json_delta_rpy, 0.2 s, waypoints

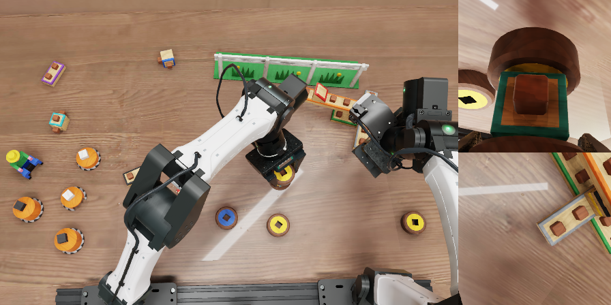R 294 -262 167, 36 4 -93, 62 -76 20, 78. L 249 -83 94, -36 -31 -88, 58 -81 5, 51. Camera 20 38 903, 33 -1 -94, -2 -100 0

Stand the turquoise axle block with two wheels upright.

{"right": {"position": {"x": -0.1, "y": -0.2, "z": -0.1}, "rotation": {"roll": 0.0, "pitch": 0.2, "yaw": 0.1}}, "left": {"position": {"x": 15.7, "y": 29.6, "z": 10.0}, "rotation": {"roll": 5.8, "pitch": -20.4, "yaw": -12.5}, "grip": 0.11}}
